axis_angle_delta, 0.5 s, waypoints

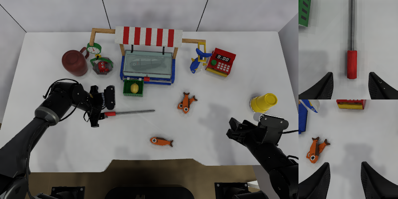R 239 -283 168, 70 8 -71, -13 -96 -23, 38. L 315 166 59, 3 -23 -97, -100 -8 -1, 43. Camera 127 2 757, 31 -1 -95, -2 -100 0

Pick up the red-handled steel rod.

right position: 0.0 0.0 0.0
left position: -0.2 -1.0 -4.5; rotation: 0.57 0.57 -0.59 0.3; gripper: 4.3
